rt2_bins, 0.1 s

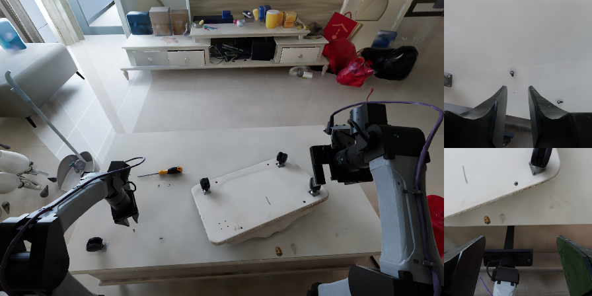R 273 -357 296, 44 -1 -90, -1 -100 1, 87. L 295 292 52, 11 6 -99, 38 -93 -2, 26. Camera -47 -39 800, 68 -2 -73, -5 -100 -1

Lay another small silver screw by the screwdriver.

0 128 128 128 128 128 128 0 128 128 125 127 128 128 177
